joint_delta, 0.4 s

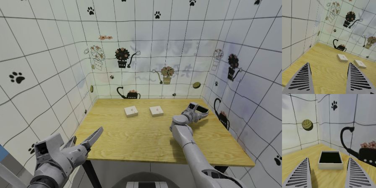R joints -56 8 0 -71 4 -5 -49, 546 -402 47, 67 -70 -26, -72 -69 1, 118. L joints 140 -18 -9 -167 -16 30 -11, 218 265 184, 94 2 -34, 13 -94 31, 118. Base. Camera -122 26 596, 86 0 -52, 0 -100 -1

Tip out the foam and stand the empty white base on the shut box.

R502500502501500500499502
